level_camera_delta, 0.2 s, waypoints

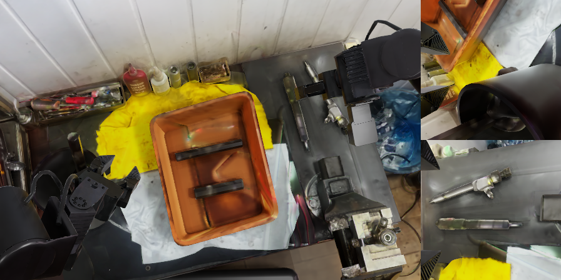R 256 947 373, -5 97 26, -98 0 -21, 103. L -185 897 183, 14 82 55, -88 -15 45, 46. Camera 1073, 0 97 26, 100 0 0

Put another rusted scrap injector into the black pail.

R500500500500500500500 L564522530486532510501
